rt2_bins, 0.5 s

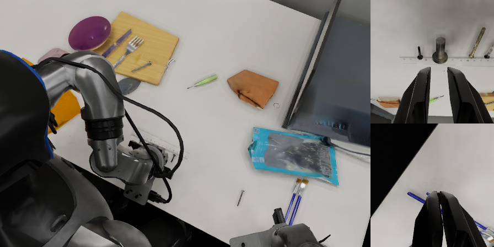R 176 -336 39, -1 1 -100, 66 75 0, 3. L 186 -44 44, 40 9 -91, -21 98 0, 17. Camera 68 -202 756, 28 21 -94, 60 -80 0

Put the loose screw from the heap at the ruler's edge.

0 128 128 128 128 128 128 255 129 128 128 128 128 128 207
